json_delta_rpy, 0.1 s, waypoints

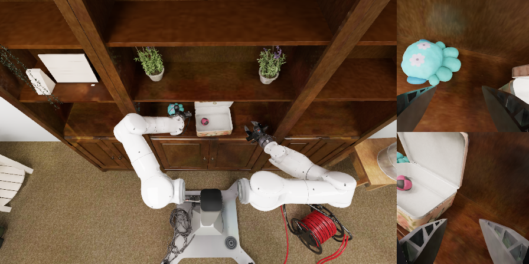R 476 -268 147, 86 34 -37, 46 -83 32, 45. L 610 166 86, 73 -6 -68, 10 -98 19, 61. Camera -187 41 1264, 49 1 -87, 0 -100 -1

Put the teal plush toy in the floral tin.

{"right": {"position": {"x": 0.0, "y": 0.2, "z": 0.1}, "rotation": {"roll": 0.3, "pitch": 0.1, "yaw": -0.2}, "grip": 0.52}, "left": {"position": {"x": 10.1, "y": 25.0, "z": -3.1}, "rotation": {"roll": -0.5, "pitch": -0.1, "yaw": -0.5}, "grip": 0.72}}
